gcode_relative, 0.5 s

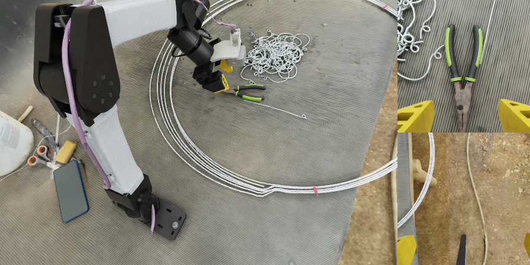R 276 -336 306, 46 0 -89, -1 -100 0, 94. L 390 251 71, 13 -47 -87, -96 -29 1, 56. Camera 53 14 568, 29 40 -87, 47 -85 -24

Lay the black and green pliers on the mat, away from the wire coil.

T2 G91 G1 X2.3 Y-1.3 Z-14.0 A0.1 B-0.2 C0.2 S54.8
